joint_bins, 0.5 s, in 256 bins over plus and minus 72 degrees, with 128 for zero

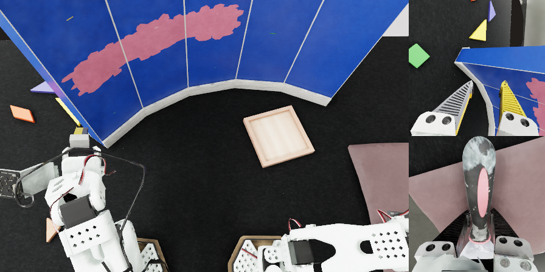R joints 86 46 -42 78 76, 27 -405 40, 2 -13 -99, 97 -22 5, 20. L joints -28 -74 53 61 -18, 166 181 161, 71 30 -64, 68 -9 72, 30. Camera -12 3 573, 42 -3 -91, -1 -100 2

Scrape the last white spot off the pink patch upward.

128 130 127 128 128 83 128 128 128 128 128 69
